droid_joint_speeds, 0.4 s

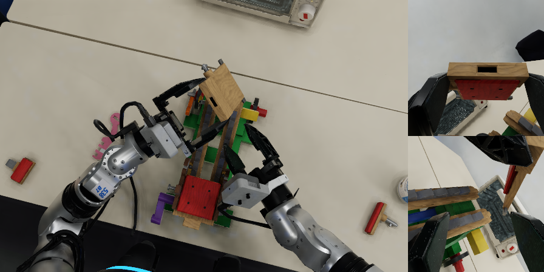R joints -75 -83 86 -30 33 -9 -24, 317 -59 170, 72 69 -9, 51 -44 74, 55. L joints -42 31 -17 -23 -17 20 -11, 348 -4 239, 65 -72 24, -59 -68 -44, 68. Camera 143 -40 808, 25 6 -97, 23 -97 0

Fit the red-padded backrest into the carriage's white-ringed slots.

[0.08, 0.04, -0.03, -0.08, -0.06, -0.03, -0.32, 0.34, 0.21, -0.06, 0.10, -0.17, -0.13, 0.05, 0.11, 0.66]
